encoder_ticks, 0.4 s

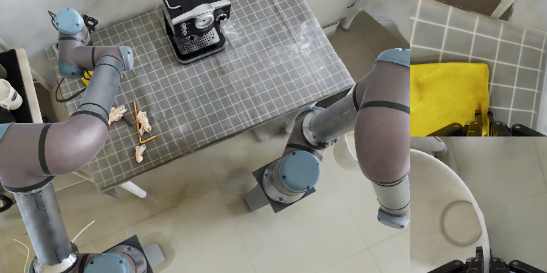R joints -52 -82 140 -141 -79 -213, -147 -654 720, 22 -7 -97, -92 32 -23, 5. L joints 63 -47 80 -133 -83 59, 758 99 762, 22 2 -98, 97 8 22, 9. Camera -28 20 1983, 23 -12 -96, -47 -88 0
1456,1112,3643,446,1152,-377,5,2760,1514,2954,530,1107,2722,9

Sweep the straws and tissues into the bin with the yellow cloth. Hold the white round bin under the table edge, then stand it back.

1455,1070,3640,488,1153,-368,0,2760,1514,2954,531,1107,2722,0
